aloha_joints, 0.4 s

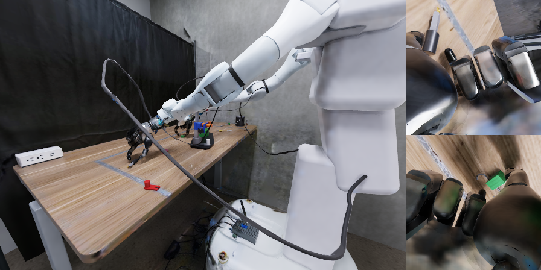R joints -11 -15 -55 -58 -62 1 29, 701 -14 20, 13 -9 -99, -94 -32 -9, 44, tips -26 -134 246, -24 -190 246, -5 -143 145, 21 -137 143, 37 -147 131. L joints 14 35 60 -67 85 20 -65, 608 428 23, -34 67 -66, 90 45 0, 36, tips -45 144 231, -44 190 229, -20 155 132, 0 156 130, 15 166 116. Camera 20 779 294, 52 -82 -26, -84 -54 0
[0.249, 0.608, 1.050, -1.167, 1.489, 0.355, -1.135, 0.38, -0.045, 0.144, 0.231, -0.044, 0.190, 0.229, -0.020, 0.155, 0.132, 0.000, 0.156, 0.130, 0.015, 0.166, 0.116, -0.198, -0.263, -0.955, -1.021, -1.083, 0.010, 0.501, 0.46, -0.026, -0.134, 0.246, -0.024, -0.190, 0.246, -0.005, -0.143, 0.145, 0.021, -0.137, 0.143, 0.037, -0.147, 0.131]

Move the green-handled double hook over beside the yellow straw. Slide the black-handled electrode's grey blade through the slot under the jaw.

[0.259, 0.614, 1.048, -1.160, 1.483, 0.359, -1.119, 0.40, -0.044, 0.144, 0.231, -0.044, 0.189, 0.229, -0.020, 0.155, 0.132, 0.000, 0.156, 0.130, 0.015, 0.166, 0.116, -0.196, -0.253, -0.960, -0.989, -1.086, 0.015, 0.475, 0.48, -0.026, -0.135, 0.246, -0.024, -0.189, 0.246, -0.005, -0.142, 0.145, 0.021, -0.138, 0.143, 0.037, -0.147, 0.131]
